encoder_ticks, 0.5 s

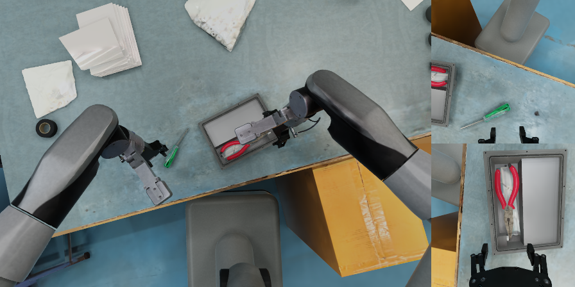R joints 105 19 -125 -68 44 13 69, 462 -83 102, -15 16 -98, 92 37 -8, 69. L joints -118 46 139 -87 -24 -29 -67, 390 251 115, -20 -17 -96, -59 81 -3, 43. Camera 381 81 908, 6 0 -100, -2 -100 0
3246,2266,627,1273,2549,2196,2827,69,707,2570,3625,1059,1773,1720,1291,43

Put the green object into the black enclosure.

3241,2424,614,1265,2612,2097,2799,69,707,2570,3625,1059,1773,1720,1291,44
